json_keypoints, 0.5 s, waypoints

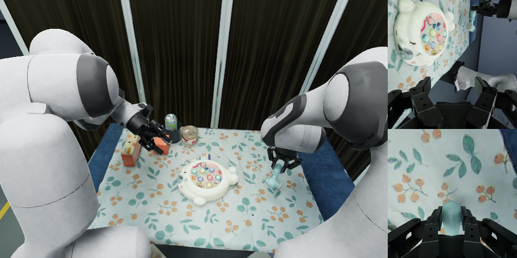R 443 -308 84, -3 3 -100, -52 -85 -1, 28. L 430 158 203, -42 -78 -47, -9 -48 87, 68. Camera -134 37 822, 73 1 -68, 3 -100 1
{"right": {"points": [446.1, -312.5, 203.9, 455.5, -288.1, 84.3, 430.5, -328.9, 83.6]}, "left": {"points": [480.1, 251.9, 259.3, 426.3, 137.3, 241.6, 433.9, 179.5, 164.6]}}

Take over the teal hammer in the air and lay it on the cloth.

{"right": {"points": [445.7, -330.9, 162.5, 446.0, -323.7, 42.3, 435.8, -340.9, 42.9]}, "left": {"points": [480.3, 251.9, 259.5, 426.6, 137.4, 241.6, 434.2, 179.4, 164.9]}}
